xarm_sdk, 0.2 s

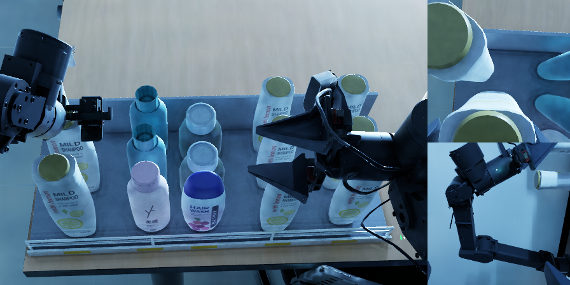R 325 -84 327, 5 100 0, 0 0 -100, 85. L 441 192 210, 49 2 -87, 4 -100 0, 68. Camera 5 1 872, 52 -4 -85, -1 -100 4
right.set_servo_cartesian([325.5, -84.3, 326.7, -90.2, 0.0, -2.8])
right.set_gripper_position(846)
left.set_servo_cartesian([440.7, 192.2, 209.6, -179.9, -29.4, 2.4])
left.set_gripper_position(678)

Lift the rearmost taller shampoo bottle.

right.set_servo_cartesian([325.4, -84.3, 326.9, -90.2, 0.0, -2.7])
right.set_gripper_position(850)
left.set_servo_cartesian([446.6, 189.8, 234.4, -179.9, -30.0, 4.6])
left.set_gripper_position(691)
